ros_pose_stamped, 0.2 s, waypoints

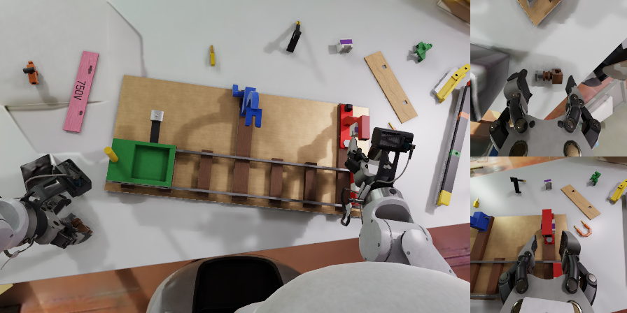R 366 -194 112, 87 -9 -48, -13 -99 -3, 45. L 213 413 35, 6 -33 -94, -69 -69 19, 71. Camera 155 195 868, 23 -14 -96, -3 -99 14
right_pose: {position: {x: 0.3665, y: -0.1945, z: 0.1123}, orientation: {x: 0.858, y: -0.063, z: 0.510, w: 0.017}}
right_gripper: {position: 0.0454}
left_pose: {position: {x: 0.2127, y: 0.4132, z: 0.0350}, orientation: {x: 0.915, y: -0.365, z: 0.092, w: 0.143}}
left_gripper: {position: 0.0707}

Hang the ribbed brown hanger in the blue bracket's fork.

right_gripper: {position: 0.0461}
left_pose: {position: {x: 0.2102, y: 0.4117, z: 0.0240}, orientation: {x: 0.915, y: -0.369, z: 0.086, w: 0.142}}
left_gripper: {position: 0.0712}
